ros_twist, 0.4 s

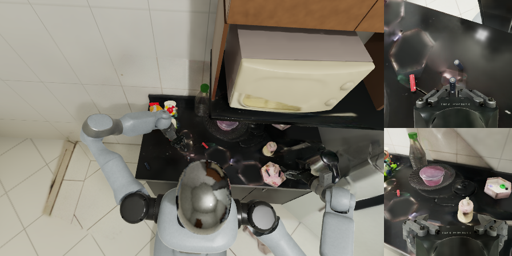R 294 -462 240, 73 32 -61, 38 -92 -3, 102. L 411 75 55, -17 -45 -88, -52 80 -31, 13. Camera -113 34 1262, 49 1 -87, 6 -100 2

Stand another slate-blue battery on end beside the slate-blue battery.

right_twist: {linear: {x: 0.000, y: 0.000, z: 0.000}, angular: {x: 0.00, y: 0.00, z: 0.00}}
right_gripper: {position: 0.102}
left_twist: {linear: {x: -0.090, y: 0.033, z: -0.026}, angular: {x: -0.15, y: 0.99, z: 0.78}}
left_gripper: {position: 0.000}
